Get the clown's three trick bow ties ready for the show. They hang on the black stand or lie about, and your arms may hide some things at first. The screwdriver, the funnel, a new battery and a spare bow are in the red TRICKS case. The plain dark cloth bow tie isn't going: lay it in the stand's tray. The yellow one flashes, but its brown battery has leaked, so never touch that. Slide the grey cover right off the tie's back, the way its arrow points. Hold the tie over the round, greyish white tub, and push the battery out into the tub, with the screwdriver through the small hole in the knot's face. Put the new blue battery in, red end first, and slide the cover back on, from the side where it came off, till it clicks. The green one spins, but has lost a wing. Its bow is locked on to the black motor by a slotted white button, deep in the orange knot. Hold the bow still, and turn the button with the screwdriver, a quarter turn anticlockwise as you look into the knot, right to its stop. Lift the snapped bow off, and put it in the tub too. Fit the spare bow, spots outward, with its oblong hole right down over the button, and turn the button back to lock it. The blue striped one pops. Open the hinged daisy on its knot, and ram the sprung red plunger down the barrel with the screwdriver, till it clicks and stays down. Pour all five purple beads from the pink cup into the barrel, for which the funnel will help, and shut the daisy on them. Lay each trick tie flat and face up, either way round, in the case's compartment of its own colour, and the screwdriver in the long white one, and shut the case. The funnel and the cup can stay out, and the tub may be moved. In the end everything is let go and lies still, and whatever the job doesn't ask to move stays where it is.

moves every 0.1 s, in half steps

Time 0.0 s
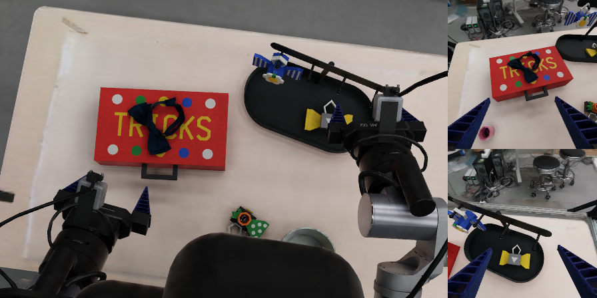C579 R563754323498559581600500503104e558718203 L449756286521560577597499474104e421691173

R497490499498510513500 L490494511492494498500
R496480500497520525500 L480488521483490499500
R493472504497524530500e499502514 L477476535483488499500
R494472501497526530500e510500513 L476476533482486497500e470546558
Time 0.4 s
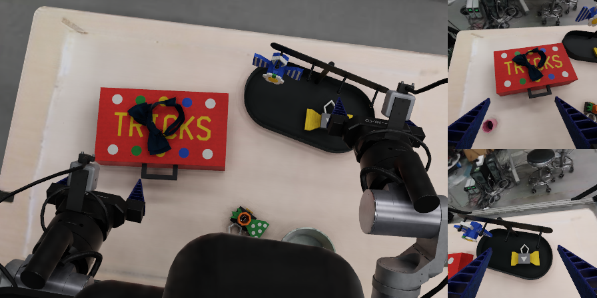C579 R562750323499561579598518488104e556718205 L445755289517570569598494482104e421697179

R494474501497524525500 L474476535482486497500e457544568
R492476502498524527500 L474478535483490499500
R495480503497524530460e501500513 L477478535483490499500
R496484500496524528460e515500512 L474478535483488499500
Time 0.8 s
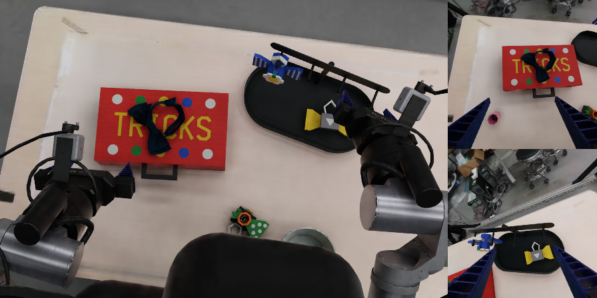C579 R561747323500563578588537470081e555718208 L440752295512580559599490492104e414706194

R494486501497524525466 L479478534483488499500
R491490501498526527485 L480482533483488499500e470524600
R494494501496526528494e501500509 L485488533482488497460e470516600
R496496500496526528500e514500508 L484494531480488498460
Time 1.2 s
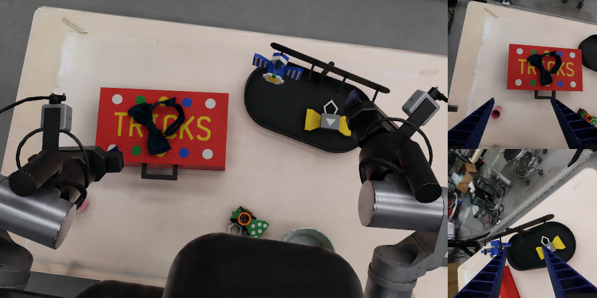C579 R560745323502565576571552453057e553719210 L437749301509587548599488503081e410711214

R494498501497524525500 L490498530480488498460
R491500501498526527500 L494500529480488498473
R496500500498528527500e499500505 L499504529480488498486e477488585
R496502498495526526500e509500504 L501506528480486498495e470478582
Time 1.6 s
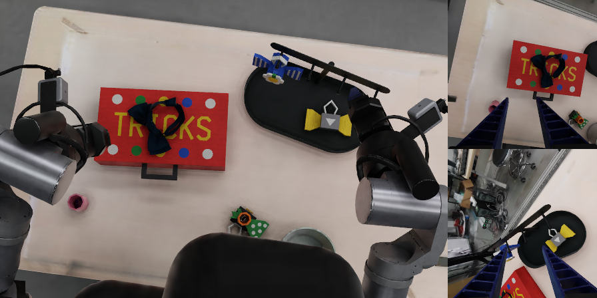C579 R559746322503568574549563440057e552719212 L436750306507593535598487515046e408711231

R495504499496524524500 L505512523479488501500
R494504501497526525500 L514516522480488498500
R496508500496528528500e505500501 L518520522479488496500e494478567
R497510499497528525500e512500500 L518524522477488497500e491474566
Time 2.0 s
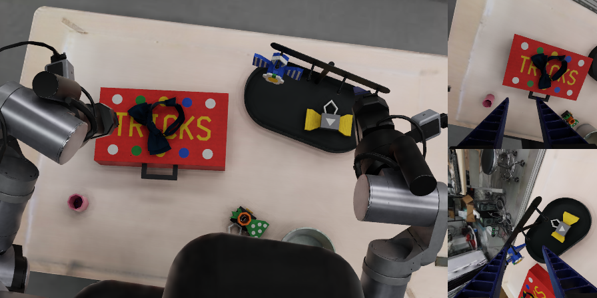C579 R558747322504570571522569431057e551719212 L439753310506598521596488526045e408708245

R495512499497526525500 L519528524478490499500
R495512499497526525500 L527530521480488498500
R496514498497530525500e506500499 L532534518479488496500
R496514498496528524500e510500496 L535536519477488497500e517476558
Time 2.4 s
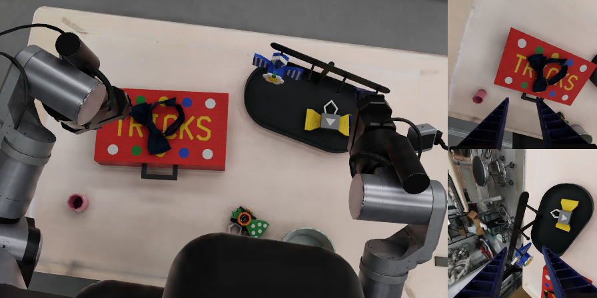C579 R557749322505573569494569428057e551719212 L445760314507600507593491535045e412706257

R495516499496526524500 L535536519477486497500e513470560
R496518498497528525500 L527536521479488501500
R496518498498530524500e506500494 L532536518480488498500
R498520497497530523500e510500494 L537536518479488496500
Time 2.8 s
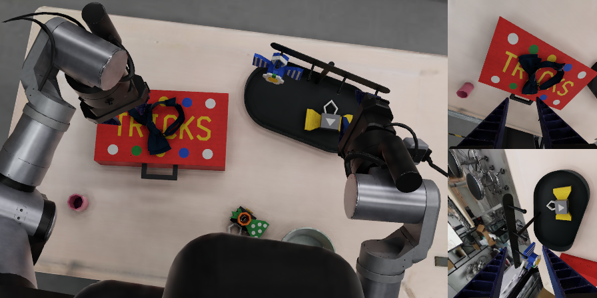C579 R556752322506575566466564431057e551719212 L452767318508599493589496545045e419701268

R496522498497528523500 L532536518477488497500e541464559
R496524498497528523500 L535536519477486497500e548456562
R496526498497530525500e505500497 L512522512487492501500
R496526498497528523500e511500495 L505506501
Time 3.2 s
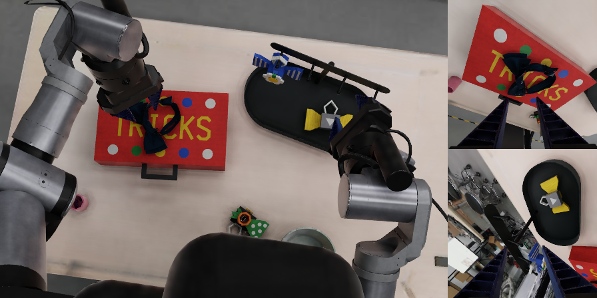C579 R555756321506577564444556439057e551719211 L457772321511598482586500551045e426695277

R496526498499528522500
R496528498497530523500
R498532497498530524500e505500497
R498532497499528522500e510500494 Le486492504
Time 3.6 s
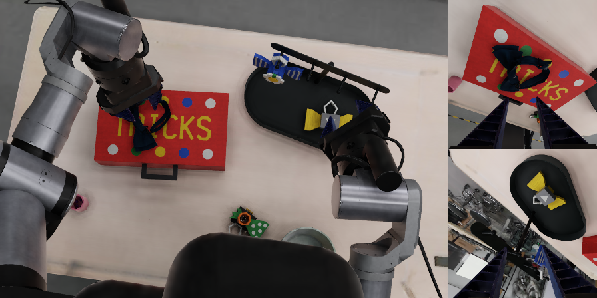C579 R555762321507578562421542455057e550719210 L457773321511598481586500551045e426695277

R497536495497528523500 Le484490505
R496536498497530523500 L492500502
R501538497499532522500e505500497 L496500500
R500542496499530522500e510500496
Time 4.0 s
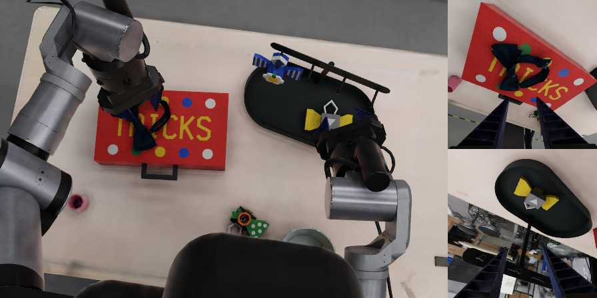C579 R554769321507580560407527475057e550719209 L457773321511598481586500551045e425694278

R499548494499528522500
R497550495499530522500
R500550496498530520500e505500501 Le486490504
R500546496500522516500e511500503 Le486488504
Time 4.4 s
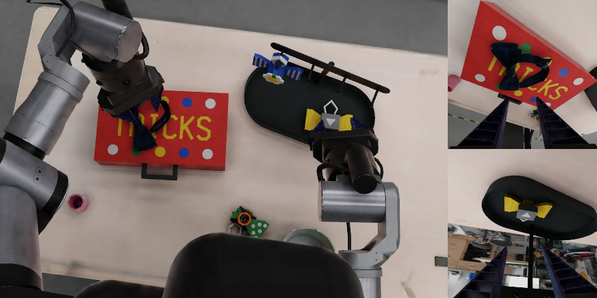C579 R554779320507581558401512495057e550719209 L457773321511598481586500551045e424693278

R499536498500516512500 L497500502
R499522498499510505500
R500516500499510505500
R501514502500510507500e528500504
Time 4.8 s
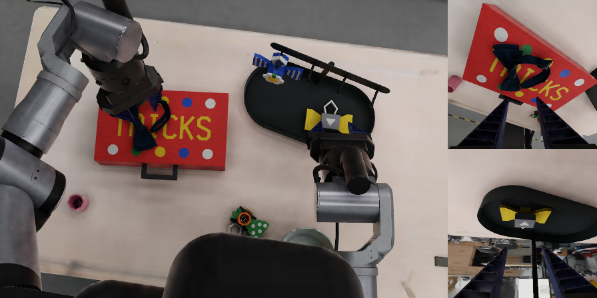C579 R554784320508582557400506504057e549719210 L457773321511598481586500551045e423692279

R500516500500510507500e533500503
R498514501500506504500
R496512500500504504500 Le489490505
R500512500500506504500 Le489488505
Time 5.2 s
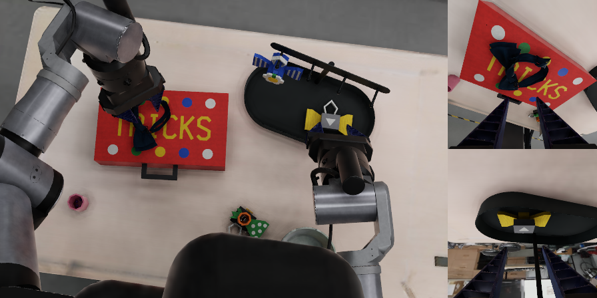C579 R554787319507582557400502509057e553719210 L457773321511598481586500551045e423691279

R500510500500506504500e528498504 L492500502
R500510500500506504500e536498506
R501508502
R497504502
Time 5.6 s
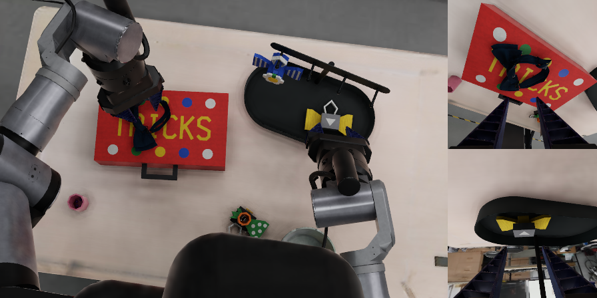C579 R554788319507582557401500513057e557718211 L457773321511598481586500551045e422691279

hold
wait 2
R500516507 L491500501508502505500
R502530511 L485500502513504506500
R501528506 L487502498510506505500
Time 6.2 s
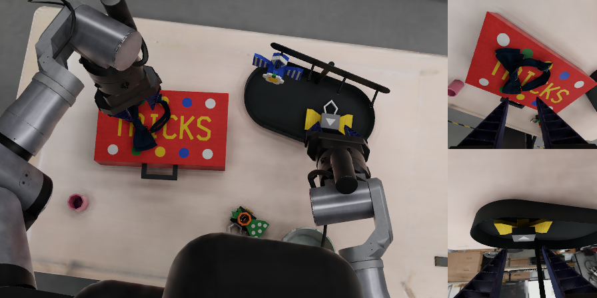C579 R554792321507582557401500512057e557718213 L455772322508599487587500549045e419691278

R502522508e527496521 L487502498510506505500
R501518509e533494524 L487502501510504505500
R502516508 L486502499509504506500
R499512505 L493502500507504503500
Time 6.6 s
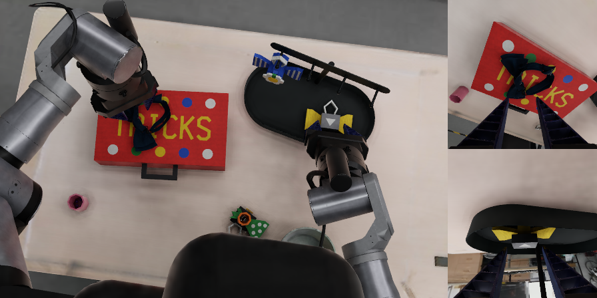C579 R554796322507582557401500512057e561718216 L453772322504600493588500547045e415692275

R501510506 L495502499507504503500
R500508507e522494517 L490502499505502504500e483492499
R500508507e526494519 L493500500505502504500e483490499
R501510506 L491498501508504505500
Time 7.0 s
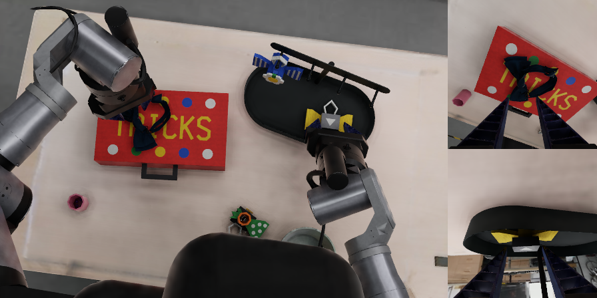C579 R555797324507582557401500513057e564717219 L451772322501600497589500545045e413691275

R499510505 L494500501507504503500
R500508504 L492502498504502502500
Re512496509 L496502500
Re513496506
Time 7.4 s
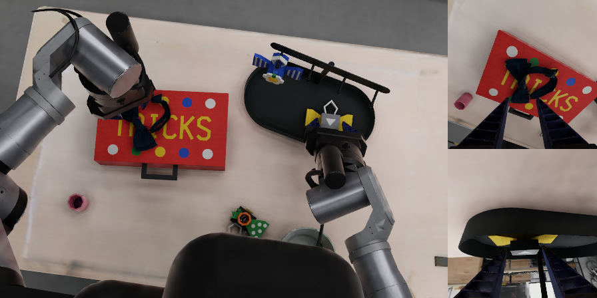C579 R555798324507582557401499513057e565716221 L450772322500600500590500544045e411691274

R502500499499500498460
R499500498499500498460
R497500499500500500460
R498500501500500500461
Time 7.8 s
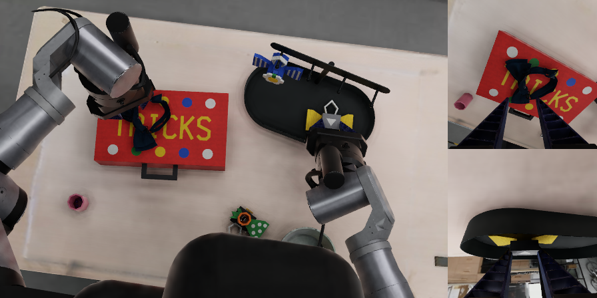C579 R555799324508582557401501513040e565716221 L450772322500600500590500544045e411691274

R498500501500500500461
R498498501500500500461
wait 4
L501524497
L501542497
L499538494
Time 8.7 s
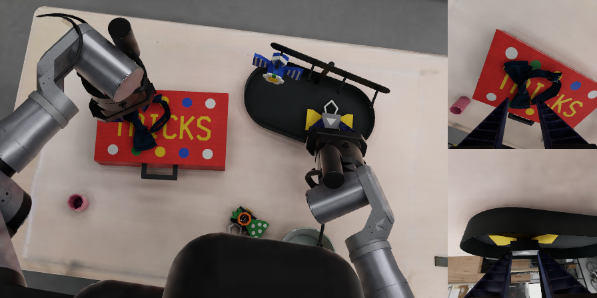C579 R555798324508582557401501513040e565716221 L450778322500600500590500544045e413693273

L499530498
L500528500
L501526497
L499516498
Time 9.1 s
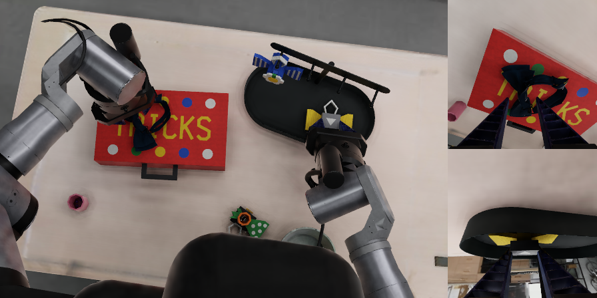C579 R555798324508582557401501513040e565716221 L450783322500600500590500544045e415694273

L500514500
L500514500
L502512499
L502510499
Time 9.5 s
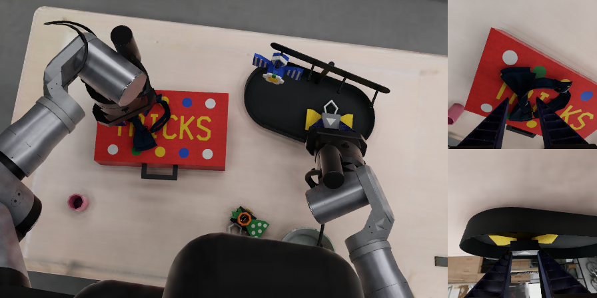C579 R555798324508582557401501513040e565716221 L450785322500600500590500544045e416695273

L502510499
L500512500
L500510500
L500506500
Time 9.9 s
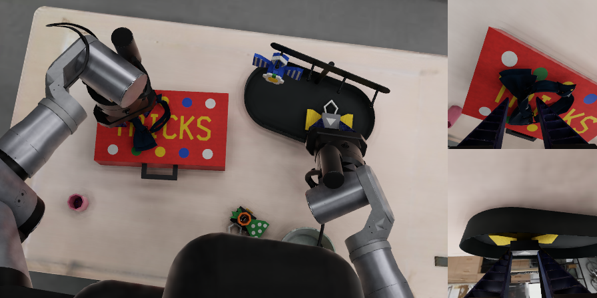C579 R555798324508582557401501513040e565716221 L450787322500600500590500544045e416696273

hold
L502500499500502500495
L503498501500502500495
L501498502500502500490
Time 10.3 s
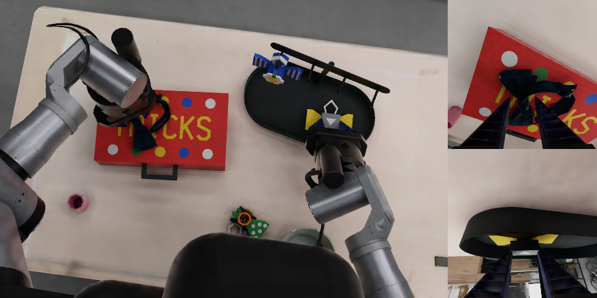C579 R555798324508582557401501513040e565716221 L450788322500600500590500544039e417696273

L501500502500500500490
L503500501500500500490
L503498501500500500490
L503498501502500499490
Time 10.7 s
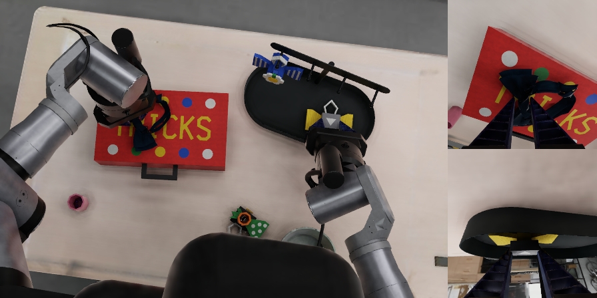C579 R555798324508582557401501513040e565716221 L450788322500600500590500544024e417696273

L501498502502500499490
L500498500500500500490
L499498503500500500491
L499498503500500500492
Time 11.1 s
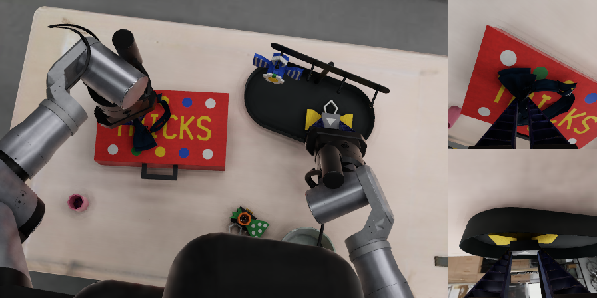C579 R555798324508582557401501513040e565716221 L450788322500600500590500543016e417696272

L499498503500500500493
L501498502500500500495
L501498502500500500505
hold
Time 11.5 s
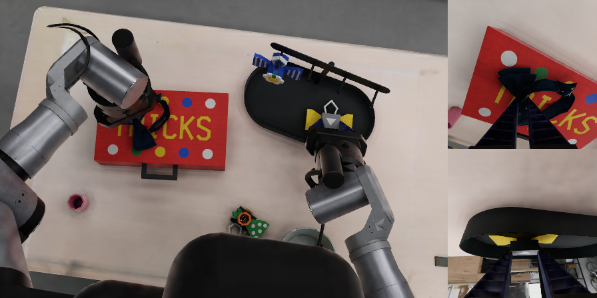C579 R555798324508582557401501513040e566716221 L450788322500600500590500543016e416696272

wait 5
R498470497500498500490 L504488500500498500500
R497442495500494500490 L510478496500494500500
R496426498501492502490 L513474499502492499500
R497452499 L505482501
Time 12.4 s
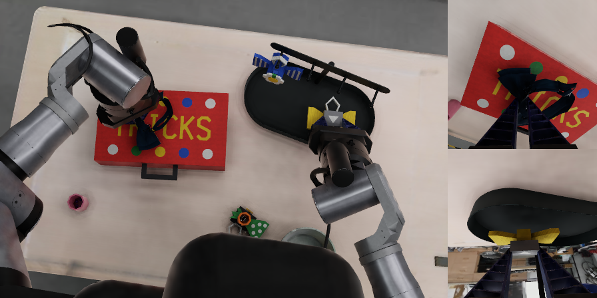C579 R554788324505582557400500509040e571715218 L452784321500600500588500547016e416695273

R491462494502486499490 L516494495500490500500
R485464483500476500490 L527500491500480500500
R483456480500468500490 L539500488500478500500
R478456479502464499490 L538500489500476500500
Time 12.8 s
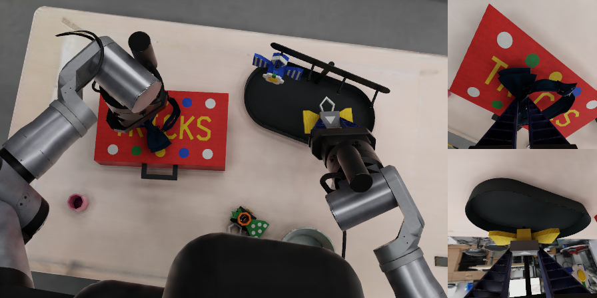C579 R551781321496582557400500494040e578712217 L456784320499600500582501557016e418697272

R476458477502462499490 L538500489501476497500
R475460475500462500490 L538500489501478497500
R478458479502460499490 L537500487500478500500
R476458480502460499490 L539500488500478500500
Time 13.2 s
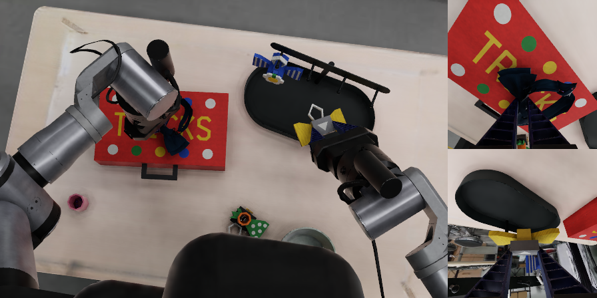C579 R545772315479582553407500463040e593703217 L465784317500600500569500572016e422699271

R478466479500462500490e543464509 L538500489500478500500
R478470479500462500490e535466511 L538500489500476500500
R480478479503464501490 L538500489500476500500
R479484480503462501490 L538498489502476499500
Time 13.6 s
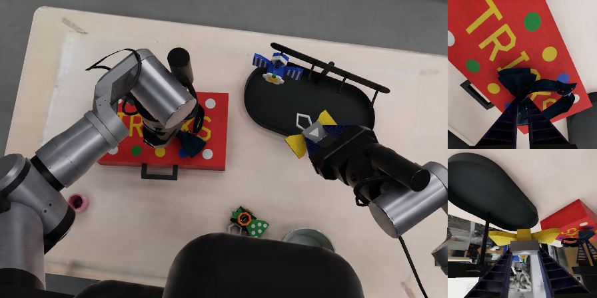C579 R540766310464582545422500438040e601696220 L472784315499600500555500584016e427701271

R478496476500462500490 L538498489501478497500
R483500480501462497490 L538500486499478498500
R482508478499464498490 L533504489500478500500
R481512481500464500490 L530506491500482500500
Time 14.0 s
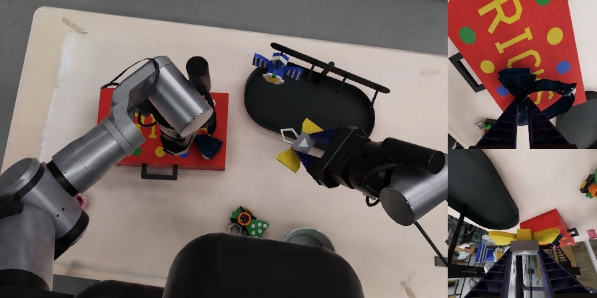C579 R534767304453582533443500418040e604690226 L480784313500600500541500591016e431703270

R483520480500464500490 L515514493500490500500
R485526479502464499490 L505522497
R481536476499464498490e477520524 L497518499
R479540478497464499490e469526526 L499508498
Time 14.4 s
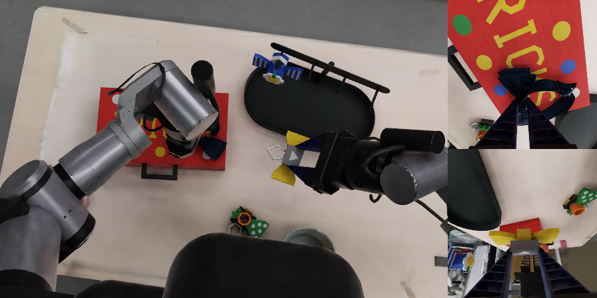C579 R530773299446582519468500405040e601692232 L481787312500600500538500592016e433704269

R479540480498464501490
R484542482500464500490
R482544478499464498490
R482544478499464498490
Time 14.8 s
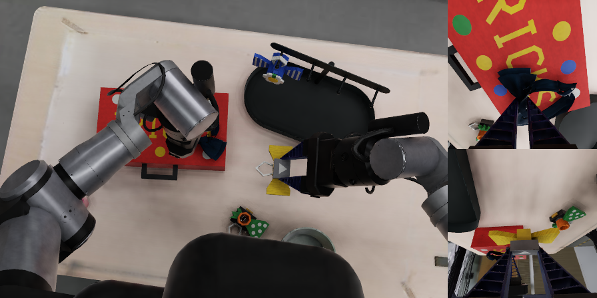C579 R525781294443582503496501400040e593696238 L481787312500600500538500592016e433704269

R484542482500470500490
R489540486500478500490
R494530490497486499490
R498524497497492499490
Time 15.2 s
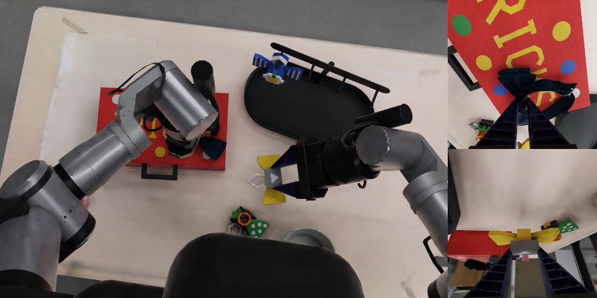C579 R522788291443582494512500401040e586699244 L481787312500600500538500592016e433704269

R501522502
R502520499
R502516499
R501512502
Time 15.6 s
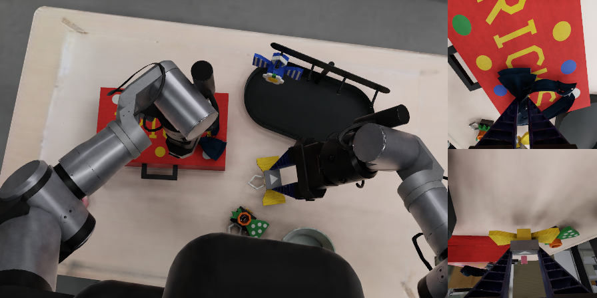C579 R522792291443582493513500401040e583700245 L481787312500600500538500592016e433704269

R501512502
R501512502500500500490
R500510500
R501510502 Le495494508
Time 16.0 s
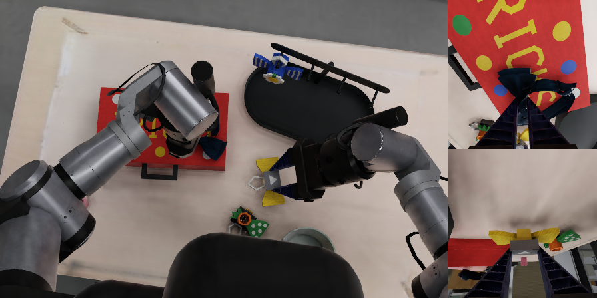C579 R522794291443582492513500401040e581701246 L481787312500600500538500592016e433704269

R501506502 Le495494508
L498498504
hold
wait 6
R502506499
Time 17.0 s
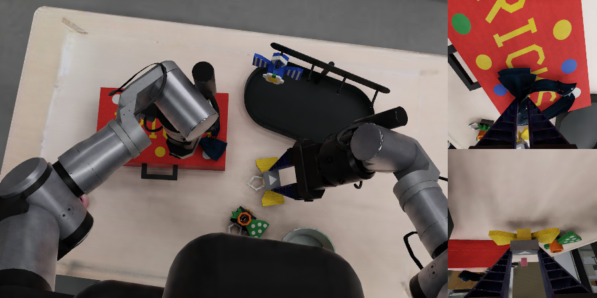C579 R522795291443582492513500401040e580701246 L481787312500600500538500592016e432704270

R502512499
R499512498
R499512498501502502490
R500512500
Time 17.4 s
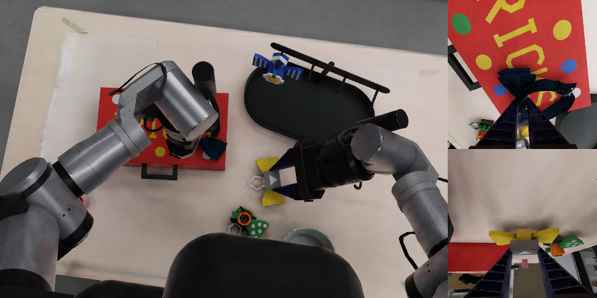C579 R522797291443582493512501401040e579702246 L481787312500600500538500592016e432704270

R501512497
R499510498
R499510498
R499508498
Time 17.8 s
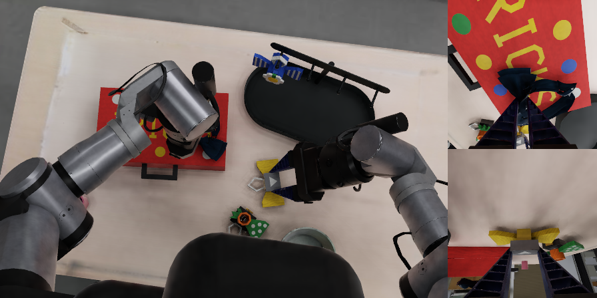C579 R523799291442582493512500401040e577703246 L481787312500600500538500592016e432704270

R500508500
R498508501
R500500500
R500500500
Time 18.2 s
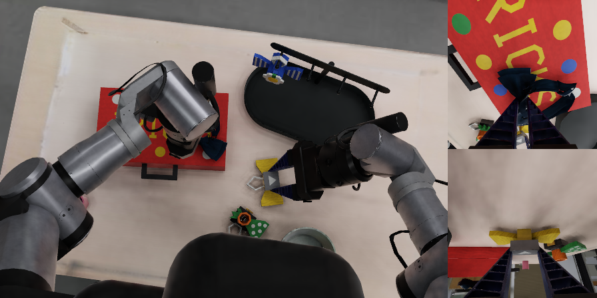C579 R522799291442581494512501401040e576703247 L481787312500600500538500592016e432704270

hold
hold
hold
hold
R499502498500500500517 L500500500500498500529
